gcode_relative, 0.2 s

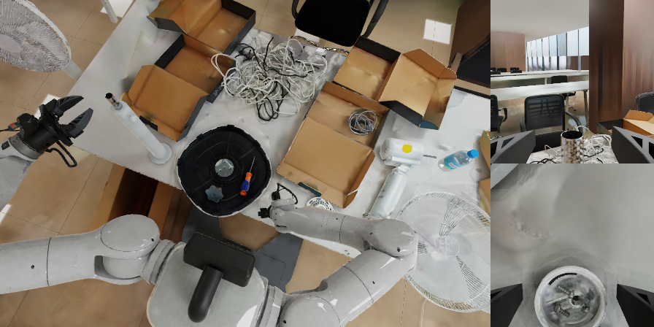R 273 -99 37, 16 8 -98, 47 -88 0, 63. L 280 521 505, 89 -46 7, -46 -89 0, 60. Camera 100 -35 1120, 29 12 -95, 37 -93 0

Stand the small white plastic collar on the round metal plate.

T1 G91 G1 X0.4 Y0.0 Z-5.7 A0.0 B0.0 C0.0 S61.8
T2 G91 G1 X0.0 Y0.0 Z0.0 A0.0 B0.0 C0.0 S59.9
